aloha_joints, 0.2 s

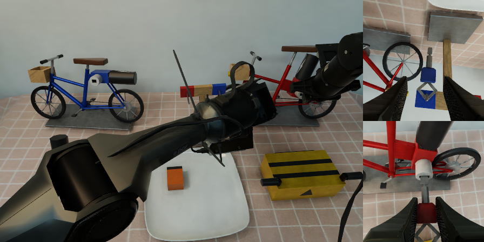R joints 1 110 -87 -8 44 8, 480 -312 143, 46 -10 -88, -7 -99 7, 23. L joints -52 132 -121 41 59 103, 437 -84 144, 70 -1 -71, -9 99 -10, 47. Camera 15 16 541, 70 1 -72, 0 -100 -2
[-0.913, 2.311, -2.107, 0.709, 1.037, 1.806, 0.47, 0.010, 1.913, -1.510, -0.145, 0.766, 0.147, 0.24]

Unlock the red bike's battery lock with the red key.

[-0.913, 2.311, -2.107, 0.709, 1.037, 1.806, 0.46, 0.008, 1.912, -1.494, -0.147, 0.757, 0.148, 0.00]
